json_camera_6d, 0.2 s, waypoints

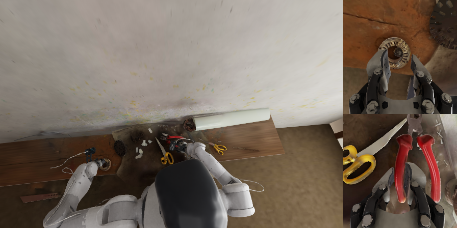R 22 238 1319, -65 -3 76, 28 -94 20, 17. L -516 345 1273, -3 -1 100, 95 -31 3, 38. Camera 1395, -2 -40 -91
{"right": {"position": [0.022, 0.238, 1.319], "rotation": [-0.711, -0.338, -0.617, 0.276, -0.941, 0.198], "gripper": 0.017}, "left": {"position": [-0.516, 0.345, 1.273], "rotation": [-0.312, -0.950, -0.018, 0.950, -0.313, 0.026], "gripper": 0.038}}

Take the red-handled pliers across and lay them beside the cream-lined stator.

{"right": {"position": [0.015, 0.235, 1.313], "rotation": [-0.720, -0.185, -0.669, 0.147, -0.983, 0.115], "gripper": 0.000}, "left": {"position": [-0.497, 0.316, 1.265], "rotation": [-0.197, -0.978, -0.074, 0.980, -0.198, 0.003], "gripper": 0.038}}
